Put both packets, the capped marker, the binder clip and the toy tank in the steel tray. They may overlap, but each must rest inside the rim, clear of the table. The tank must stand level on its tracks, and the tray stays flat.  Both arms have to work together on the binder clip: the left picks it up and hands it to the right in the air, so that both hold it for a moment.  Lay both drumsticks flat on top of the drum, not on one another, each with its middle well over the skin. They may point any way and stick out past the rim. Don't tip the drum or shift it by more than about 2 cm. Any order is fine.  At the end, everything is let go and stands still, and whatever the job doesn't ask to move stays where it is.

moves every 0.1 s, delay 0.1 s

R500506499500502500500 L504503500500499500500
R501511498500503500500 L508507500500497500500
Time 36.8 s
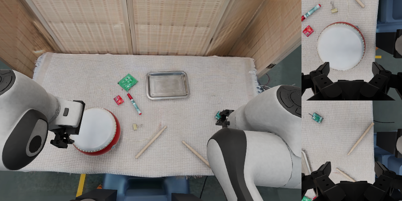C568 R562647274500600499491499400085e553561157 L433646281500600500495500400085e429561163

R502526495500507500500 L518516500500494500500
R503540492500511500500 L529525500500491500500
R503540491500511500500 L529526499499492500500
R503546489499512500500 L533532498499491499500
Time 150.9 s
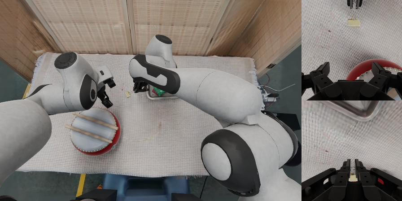C568 R484696346462591481546501411009e554589259 L448683327512599506551499414084e434558224

R540500516499507503491 L493494486
R530499511499505503491 L494494488
R530500512499505503491 L495495489
R532501513499505503491 L496495490
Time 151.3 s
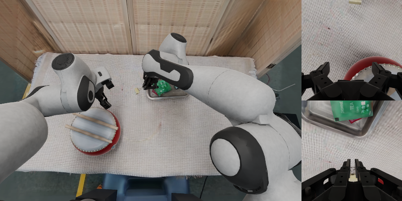C568 R496696350460590483541501409009e559589259 L446683326512599506552499414084e434557223

R536502515498506503491 L497496490
R528501513498505503491 L497496491
R530502515499505503491 L497495491
R530504519499505503491 L497495491
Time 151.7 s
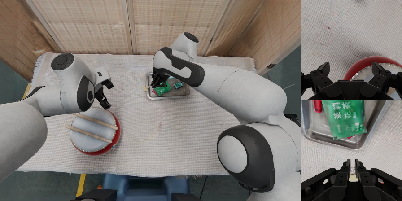C568 R507697353458590485535501407009e563589258 L446683326512599506552499414084e434557223

R534506522499506504491 L497495491
R525505520499505504491 L497495491
R527509521499505505491 L497495491
R528513522499505505491 L499496492
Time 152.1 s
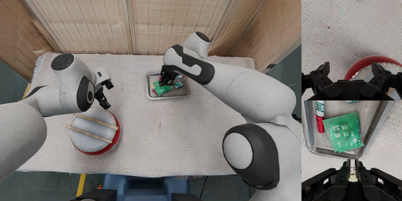C568 R518698357457589487530501405009e566590259 L446683325511599506551500414084e433557222

R526514522499505505491 L501496493
R524517521499505505491 L502498496
R519518520499505504491 L502500498
R514518518499504504491
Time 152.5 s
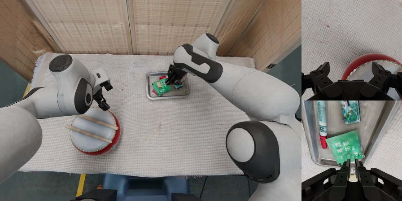C568 R527703360455589489525501403009e570594260 L445681323511599507551500414084e432557220

R509515516499503504491
R505514514499502504491
R502512512499502504491
R501511511500502503491
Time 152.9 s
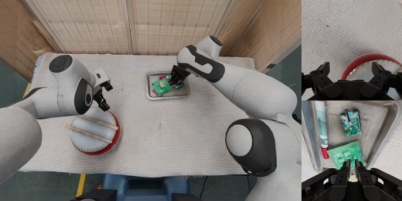C568 R530707362454588489523500403009e571598262 L446681323511599507551500414084e432556220

R501511510500501503491
R501510510500501503491
R501510510500501503491
R500511511501501503491 L499501502
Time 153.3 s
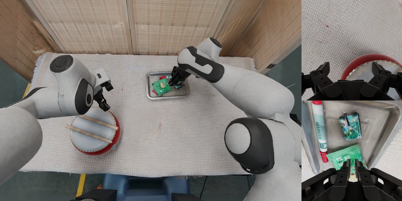C568 R531709362453588488522499403009e572599263 L446681323511599507551500414084e432556220

R499509510
R499507510
R499504511
R499503511
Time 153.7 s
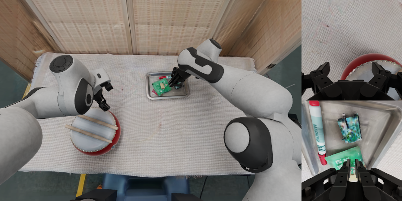C568 R531711362453587488523499403009e572601264 L446681323511599507552500414084e432556220

R499503512
R499503511
R499503511
R499503511
R499503511
R499503511
R499503511
R499504509
R498503507
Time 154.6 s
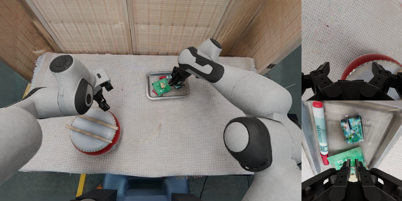C568 R531711363452587489522500402009e572601264 L446681323511599507552500414084e432556220

R498502504
R498500502
R497499501
R497498501
